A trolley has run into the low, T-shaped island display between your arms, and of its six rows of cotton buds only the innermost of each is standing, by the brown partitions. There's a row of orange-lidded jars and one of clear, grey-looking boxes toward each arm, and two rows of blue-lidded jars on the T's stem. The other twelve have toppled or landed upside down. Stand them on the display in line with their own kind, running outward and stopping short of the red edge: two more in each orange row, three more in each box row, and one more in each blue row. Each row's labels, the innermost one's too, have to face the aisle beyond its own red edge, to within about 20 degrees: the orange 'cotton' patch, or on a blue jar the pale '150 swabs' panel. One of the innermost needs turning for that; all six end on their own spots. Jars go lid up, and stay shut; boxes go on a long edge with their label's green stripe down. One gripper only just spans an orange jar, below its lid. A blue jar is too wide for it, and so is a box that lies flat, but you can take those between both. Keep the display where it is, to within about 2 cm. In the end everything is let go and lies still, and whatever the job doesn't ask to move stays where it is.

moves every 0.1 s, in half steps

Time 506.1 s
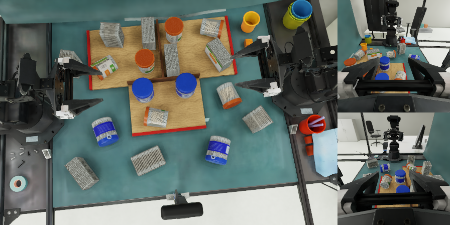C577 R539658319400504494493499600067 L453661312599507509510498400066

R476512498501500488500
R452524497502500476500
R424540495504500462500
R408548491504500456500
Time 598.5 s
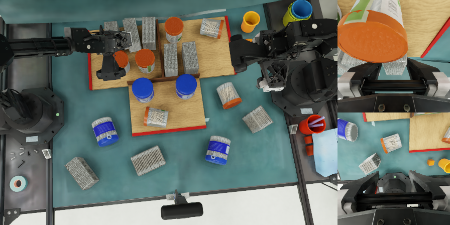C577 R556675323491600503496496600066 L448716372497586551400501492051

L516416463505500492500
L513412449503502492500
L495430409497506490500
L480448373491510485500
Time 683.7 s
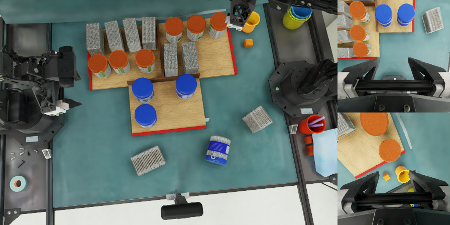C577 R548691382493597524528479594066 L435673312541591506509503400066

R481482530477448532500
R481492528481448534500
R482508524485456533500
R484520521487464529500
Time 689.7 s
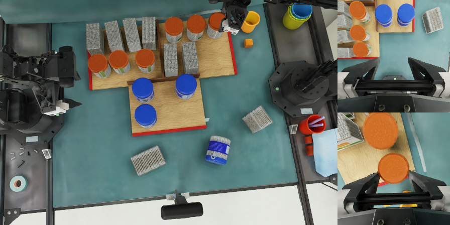C577 R542710385468594511525497597062 L435673312541591506509503400066

R505496492500564500490
R502496496502562498490
R500494496502558498490
R498494500502556500490
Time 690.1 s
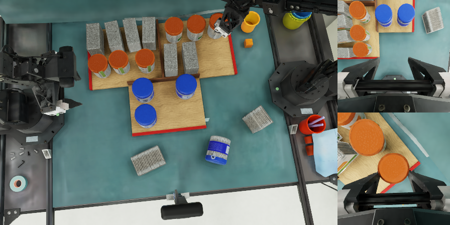C577 R542710384476595522562498578062 L435673312541591506509503400066

R496494502504556500490
R496496504504558500490
R496498502502558498490
R494498503502552498490
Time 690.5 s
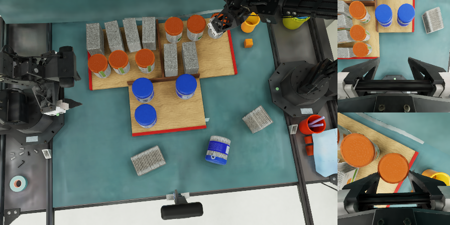C577 R543710383486595529587498548061 L435673312541591506509503400066

R493496505502548498490
R493498505502538498490
R494496503502528498490
R495498506502516498490
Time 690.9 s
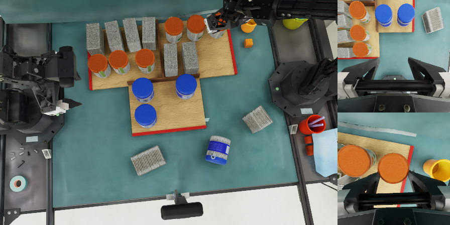C577 R543710383494595532596497527061 L435673312541591506509503400066

R498500502
R498498504
R497500506
R495498506
R498500504
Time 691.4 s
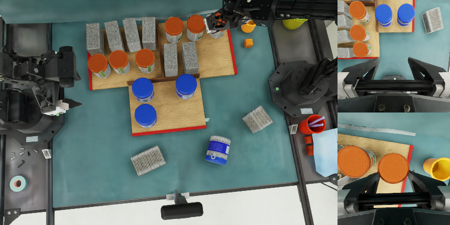C577 R543710383495594533597496525061 L435673312541591506509503400066

R498500504
R495498506
R498498504
R498498504
hold
hold
R498498504
R498498504
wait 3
R500498500500500502514
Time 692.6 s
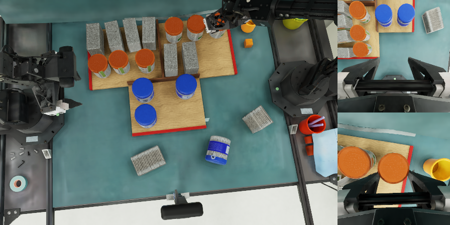C577 R543710384496594533597496525062 L435673312541591506509503400066

R500498502500500500506
R500500500498500500505
hold
R500496502
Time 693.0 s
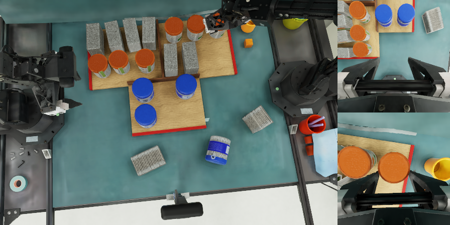C577 R542710383495595532597496525066 L435673312541591506509503400066

R502496502
R508488481
R518480458
R514444457502508502500
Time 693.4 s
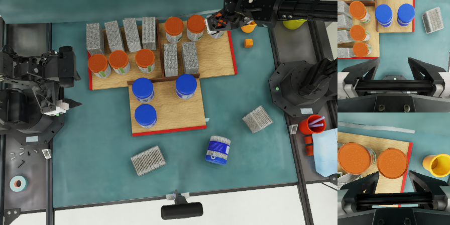C577 R544708380496595532597496523066 L435673312541591506509503400066

R507414467502516504500
R518420460498546504500
R527434446495572506500
R539462428494584503500
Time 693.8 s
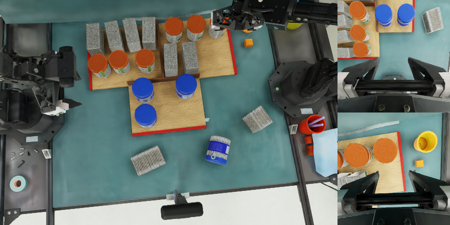C577 R549696372504595530599499489066 L435673312541591506509503400066

R546478422494586501500
R546488420494588499500
R552496417492590499500
R550500417492588499500
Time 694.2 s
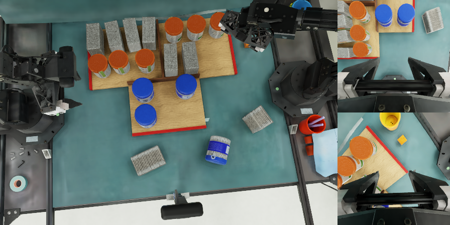C577 R557693358516597521577501436066 L435673312541591506509503400066

R552504417492588499500
R552506419492588497500
R552508419492588497500
R547510430492576497500
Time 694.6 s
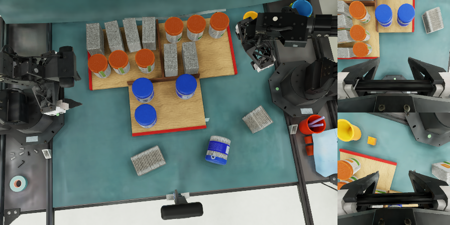C577 R564693344521598506529500404066 L435673312541591506509503400066

R542512442492566497500
R532510459494550497500
R525510470494538497500
R518510482496520496500
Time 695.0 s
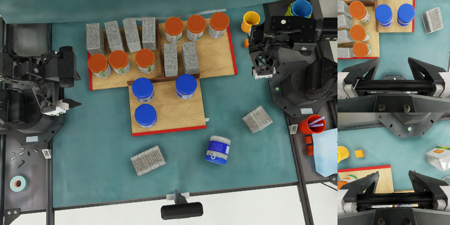C577 R568693337519598498499498400066 L435673312541591506509503400066

R515508489497508494500
R513508493499502494500
R513508493499500494500
R513510495499500494500
